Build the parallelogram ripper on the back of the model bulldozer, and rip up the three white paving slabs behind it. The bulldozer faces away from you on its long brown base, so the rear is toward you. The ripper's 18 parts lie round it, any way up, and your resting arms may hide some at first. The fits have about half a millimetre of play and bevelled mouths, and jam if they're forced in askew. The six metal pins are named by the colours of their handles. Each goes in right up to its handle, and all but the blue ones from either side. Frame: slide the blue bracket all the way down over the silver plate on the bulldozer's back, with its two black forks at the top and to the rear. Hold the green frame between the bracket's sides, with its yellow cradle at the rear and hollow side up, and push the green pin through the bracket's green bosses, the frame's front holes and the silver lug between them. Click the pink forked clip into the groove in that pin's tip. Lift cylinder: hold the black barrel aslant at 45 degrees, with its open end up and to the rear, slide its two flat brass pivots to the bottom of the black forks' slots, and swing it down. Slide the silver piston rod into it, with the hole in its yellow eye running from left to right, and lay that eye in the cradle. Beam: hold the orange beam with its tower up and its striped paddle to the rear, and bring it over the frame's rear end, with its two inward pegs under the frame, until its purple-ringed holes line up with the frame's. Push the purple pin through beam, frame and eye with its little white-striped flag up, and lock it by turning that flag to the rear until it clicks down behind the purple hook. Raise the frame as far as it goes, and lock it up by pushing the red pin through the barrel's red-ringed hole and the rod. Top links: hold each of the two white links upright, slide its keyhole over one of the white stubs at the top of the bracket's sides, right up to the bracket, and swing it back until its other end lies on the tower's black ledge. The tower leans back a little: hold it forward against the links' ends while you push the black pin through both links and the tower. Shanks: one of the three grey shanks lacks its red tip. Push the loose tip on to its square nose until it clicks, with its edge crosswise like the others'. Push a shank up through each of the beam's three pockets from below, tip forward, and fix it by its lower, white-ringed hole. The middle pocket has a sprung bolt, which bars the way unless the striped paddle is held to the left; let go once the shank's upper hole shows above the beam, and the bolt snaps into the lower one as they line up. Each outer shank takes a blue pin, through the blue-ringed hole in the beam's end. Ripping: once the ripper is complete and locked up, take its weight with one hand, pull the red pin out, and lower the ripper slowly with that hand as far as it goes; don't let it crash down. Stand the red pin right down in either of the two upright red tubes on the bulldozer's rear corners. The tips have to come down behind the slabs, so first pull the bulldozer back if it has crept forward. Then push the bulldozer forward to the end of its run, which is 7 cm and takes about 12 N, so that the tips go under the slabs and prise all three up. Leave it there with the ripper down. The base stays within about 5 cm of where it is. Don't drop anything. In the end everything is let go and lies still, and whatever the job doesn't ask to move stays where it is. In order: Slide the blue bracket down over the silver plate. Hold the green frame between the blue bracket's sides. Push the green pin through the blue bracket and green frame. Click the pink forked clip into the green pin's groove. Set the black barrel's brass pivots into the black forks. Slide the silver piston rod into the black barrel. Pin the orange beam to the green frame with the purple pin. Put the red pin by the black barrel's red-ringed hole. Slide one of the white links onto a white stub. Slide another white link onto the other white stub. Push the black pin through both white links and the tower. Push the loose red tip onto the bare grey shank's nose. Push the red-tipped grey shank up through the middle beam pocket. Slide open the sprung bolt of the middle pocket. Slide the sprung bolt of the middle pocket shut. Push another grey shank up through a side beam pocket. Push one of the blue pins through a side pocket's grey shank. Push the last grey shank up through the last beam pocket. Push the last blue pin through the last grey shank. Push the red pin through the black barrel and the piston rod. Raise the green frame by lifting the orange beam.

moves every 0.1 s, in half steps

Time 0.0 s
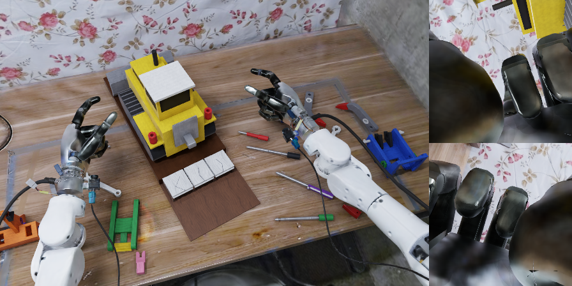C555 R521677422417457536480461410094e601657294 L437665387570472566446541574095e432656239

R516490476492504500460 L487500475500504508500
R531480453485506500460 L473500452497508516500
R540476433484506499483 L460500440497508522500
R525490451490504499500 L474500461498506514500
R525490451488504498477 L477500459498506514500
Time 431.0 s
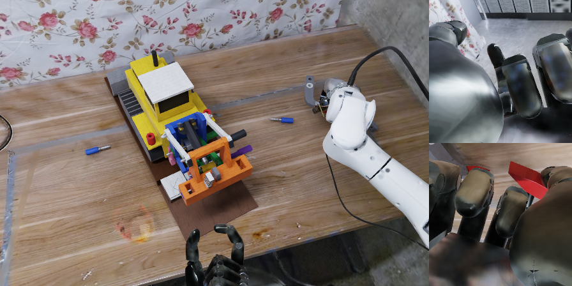C555 R571696418465586537441511420014e607649302 L495647308469437571590457502029e445656196

R440438417520472481490
R442438417522472482490e539512443
R441438419524472484490e532514439
R442448417520470489490
R445448420522470490490
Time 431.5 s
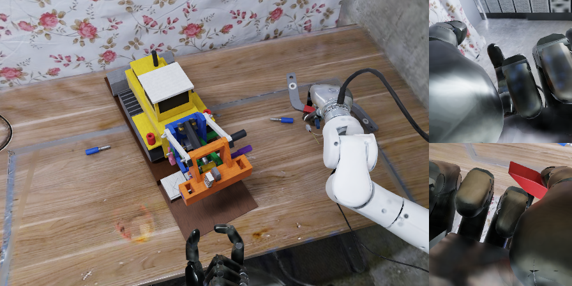C555 R557678401467581548464536414014e617650289 L495647308469437571590457502029e445656196

R448446423523470493490e540500433
R448452425523468494490e541498429
R455456428521470498490
R459458431521470498490
R460460433523468501490
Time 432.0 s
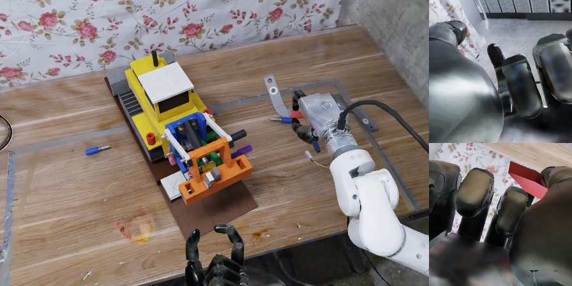C555 R544664385455570555488556418014e628647276 L495647308469437571590457502029e445656196

R459460435523468501490
R463462436523470501490
R459464437520468502490
R460472440518468501490
R461474444518470501490
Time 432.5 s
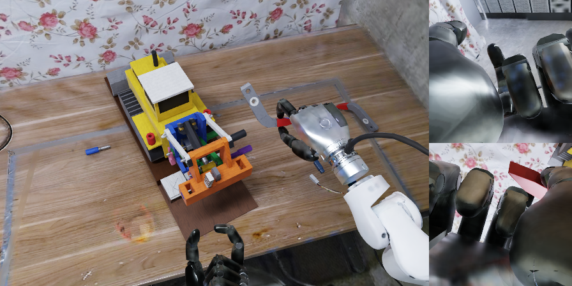C555 R532653370438557553507572431014e639636267 L495647308469437571590457502029e445656196

R474486463510480501490
R471488464510478503490
R460480459513472506490
R474492469510478503490
R471496470508478502490
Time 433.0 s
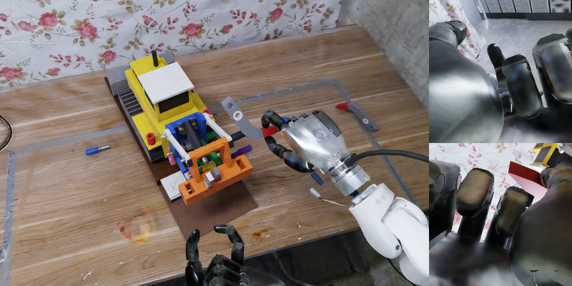C555 R523648361425550544517579441014e643630265 L495647308469437571590457502029e445656196

R459492462509472505490
R471494472508478502490
R470498476508478502490
R456496466508470507490
R467498477505478504490
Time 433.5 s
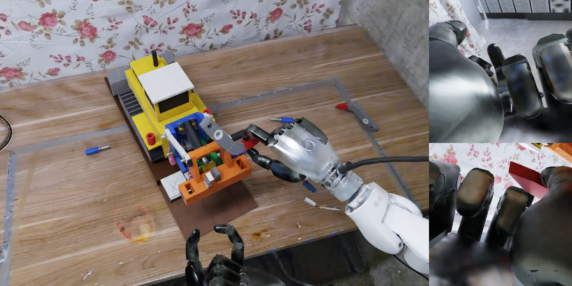C555 R513646352414543528526584452014e644627269 L495647308469437571590457502029e445656196

R467500479505478504490
R452498466506468508490e485518527
R447500463506462508490e481522536
R451496470506464508490
R454492473505464506490
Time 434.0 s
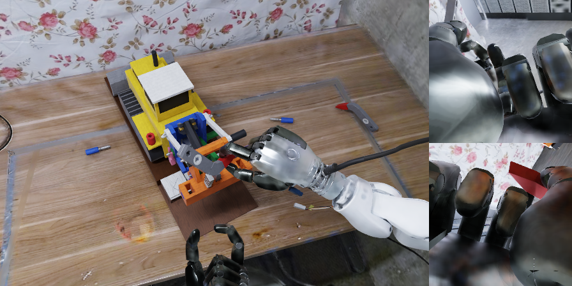C555 R502646342407538503534587464014e640630277 L495647308469437571590457502029e445656196

R456492474505462506490
R461490476505462504490
R465490479506462502490
R472488481504460501490
R478488485503460499490
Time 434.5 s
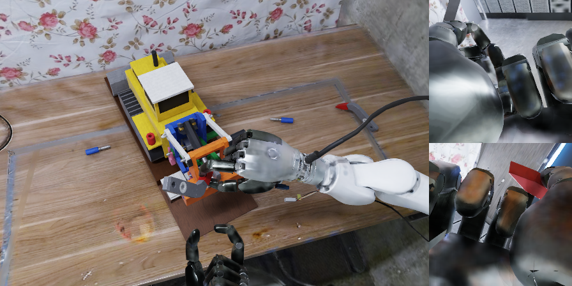C555 R493646333412537471543588479014e633634291 L495647308469437571590457502029e445656196

R488488498502478501490
R492486500503478499490
R494494486501470496490
R495492496503478497490
R496488499503480499490
